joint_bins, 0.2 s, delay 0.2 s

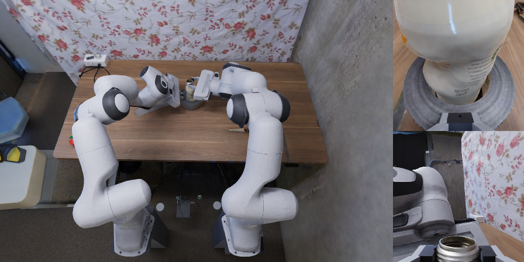R joints -2 48 9 -94 100 108 -96, 692 -8 167, 25 97 -2, 97 -25 -5, 35. L joints 21 57 -38 -94 -18 148 144, 680 51 63, 6 -64 -77, -100 -9 0, 0. Camera -185 -22 1163, 50 -1 -87, 0 -100 1

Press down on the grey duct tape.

128 128 129 127 128 128 129 200 128 128 128 128 128 128 128 0
